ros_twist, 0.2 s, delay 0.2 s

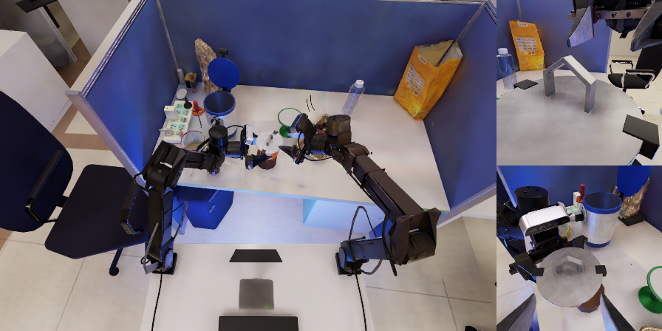R 342 -100 234, 45 79 -42, 87 -50 0, 60. L 367 -46 153, 3 -100 0, -100 -3 2, 67. Camera -172 12 916, 52 1 -85, 1 -100 -1

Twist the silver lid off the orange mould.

right_twist: {linear: {x: 0.026, y: 0.049, z: -0.019}, angular: {x: 0.01, y: -0.01, z: 0.06}}
right_gripper: {position: 0.060}
left_twist: {linear: {x: 0.000, y: 0.000, z: 0.000}, angular: {x: 0.01, y: 0.00, z: -0.01}}
left_gripper: {position: 0.054}
